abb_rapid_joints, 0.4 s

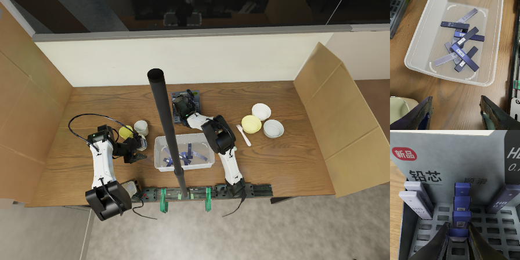R joints 34 122 80 6 23 15, 511 7 91, 82 8 -56, 11 -99 1, 18. L joints 20 64 54 -83 42 96, 173 195 181, 18 -64 -74, -96 -28 1, 51. Camera -166 -43 1007, 48 -2 -88, -4 -100 0
T_ROB_R: MoveAbsJ [34.1,122.4,80.0,6.0,23.1,14.6], vmax, fine, tool0;
T_ROB_R: g_MoveTo 18.0;
T_ROB_L: MoveAbsJ [19.9,63.7,53.7,-83.4,42.2,96.3], vmax, fine, tool0;
T_ROB_L: g_MoveTo 51.1;

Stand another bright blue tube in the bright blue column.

T_ROB_R: MoveAbsJ [34.1,122.3,80.1,6.0,22.6,14.9], vmax, fine, tool0;
T_ROB_R: g_MoveTo 39.0;
T_ROB_L: g_MoveTo 52.0;
